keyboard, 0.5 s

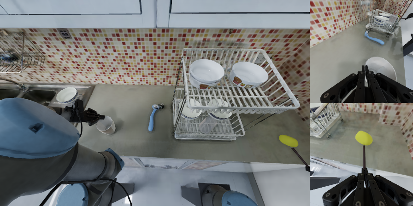R 778 691 51, -9 80 59, 99 -1 16, 6. L -351 651 341, 68 68 28, 46 -11 -88, 6. Camera 758, -2 82 57, 100 2 0

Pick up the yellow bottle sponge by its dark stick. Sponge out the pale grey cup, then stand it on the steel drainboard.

R> a107 r37 s10 k10 q24 l9 x5 L> x6
